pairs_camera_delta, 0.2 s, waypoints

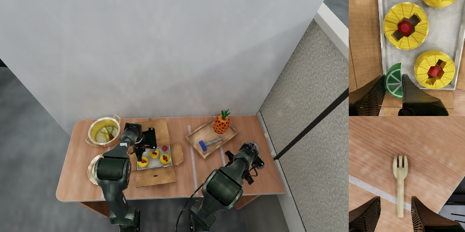R 287 263 954, 2 54 84, 52 71 -47, 35. L -170 171 1030, 0 52 85, 16 84 -51, 20. Camera 1001, 0 -56 -83

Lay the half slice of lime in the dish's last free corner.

R: position x=+0 y=+0 z=+0 grip=+1 | L: position x=+0 y=+13 z=+16 rotation rx=-0.7 ry=-0.2 rz=-0.3 grip=-10
